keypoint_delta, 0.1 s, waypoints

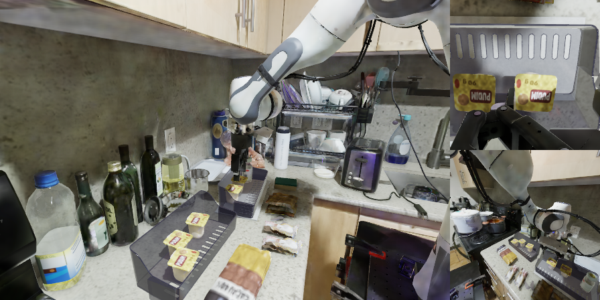R 57 357 798, 0 100 0, -32 0 -95, 84. Camera 487, 0 31 95, 100 -1 0

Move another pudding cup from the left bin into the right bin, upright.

R466489404498499502498500502
